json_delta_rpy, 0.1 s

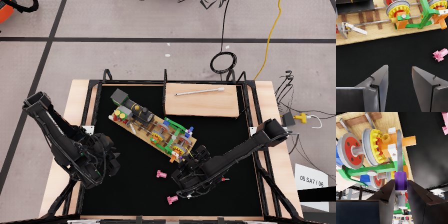R -118 -46 156, 46 44 -77, -70 71 -1, 12. L -103 231 216, 35 -50 -79, -72 -69 11, 24. Camera -297 6 1043, 41 1 -91, 1 -100 -1

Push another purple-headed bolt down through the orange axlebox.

{"right": {"position": {"x": 4.2, "y": 2.9, "z": 3.0}, "rotation": {"roll": 1.6, "pitch": -1.4, "yaw": 0.0}, "grip": 0.00}, "left": {"grip": 0.28}}
